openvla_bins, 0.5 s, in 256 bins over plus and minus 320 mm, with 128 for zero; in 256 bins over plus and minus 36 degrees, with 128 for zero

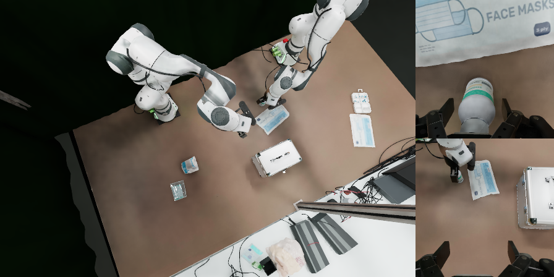R 171 -68 1024, 37 4 93, 46 86 -22, 87. L 405 -279 1408, -8 9 99, -89 45 -11, 74. Camera 1340, 0 -25 -97

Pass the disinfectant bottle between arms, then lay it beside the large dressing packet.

128 128 128 128 128 128 254 130 125 101 127 129 127 255
